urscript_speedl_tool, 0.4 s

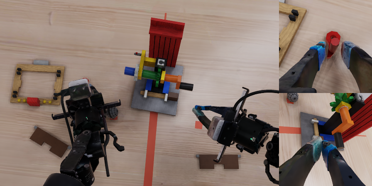R 127 779 235, -76 38 52, 31 -49 81, 0. L -140 884 323, -18 49 85, 97 -3 22, 20. Camera 909, 0 94 33, 100 0 0

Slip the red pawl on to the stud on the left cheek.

speedl(in_tool([0.000, 0.000, 0.000, 0.00, 0.00, 0.00]), a=5) # right
rq_move(255) # right
speedl(in_tool([0.005, -0.001, -0.010, 0.00, 0.03, 0.00]), a=5) # left
rq_move(200) # left
